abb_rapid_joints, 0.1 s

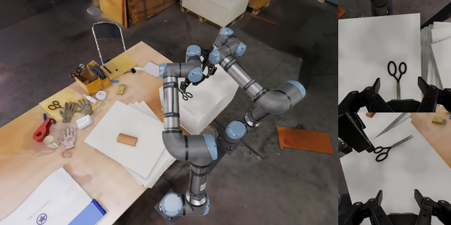R joints -101 -80 -94 -98 113 -73, 394 -426 386, 5 39 -92, 87 -46 -15, 76. L joints -134 -119 -44 -107 90 139, 388 -249 391, -1 0 -100, 6 100 0, 87. Camera -55 401 1351, 36 -38 -85, -72 -69 0
T_ROB_R: MoveAbsJ [-101.2,-79.8,-93.8,-98.2,113.3,-72.7], vmax, fine, tool0;
T_ROB_R: g_MoveTo 75.9;
T_ROB_L: MoveAbsJ [-134.4,-118.7,-44.3,-107.4,89.7,138.9], vmax, fine, tool0;
T_ROB_L: g_MoveTo 87.1;

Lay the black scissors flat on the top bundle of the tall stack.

Stop;
